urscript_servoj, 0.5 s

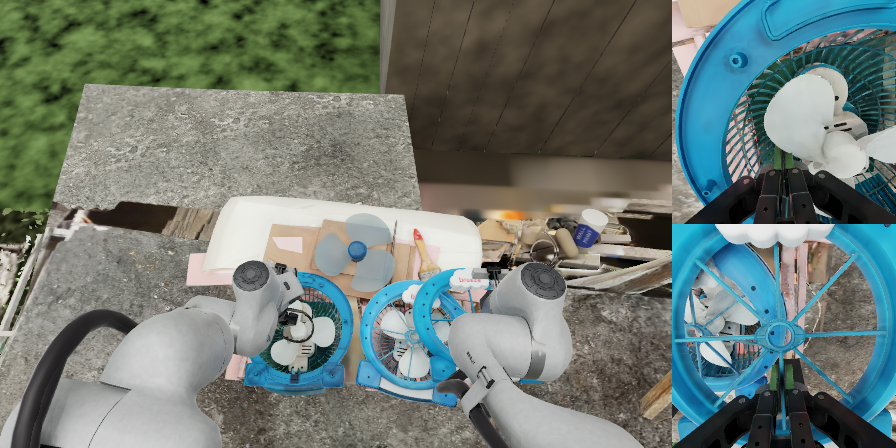R joints -7 -30 9 -161 6 131 -4, 347 -274 242, 0 0 -100, 4 -100 0, 4. L joints -10 0 0 -158 0 160 1, 393 210 110, 3 -1 -100, -16 -99 0, 0. Camera 76 32 1209, 49 3 -87, 6 -100 0
servoj([-0.1214, -0.5205, 0.1540, -2.8027, 0.1053, 2.2848, -0.0670]) # right
rq_move(242) # right
servoj([-0.1710, 0.0040, -0.0024, -2.7534, 0.0061, 2.7856, 0.0143]) # left
rq_move(255) # left

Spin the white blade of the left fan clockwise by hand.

rq_move(254) # right
servoj([-0.2106, 0.1362, -0.0326, -2.5578, 0.0103, 2.6930, -0.0379]) # left
rq_move(254) # left
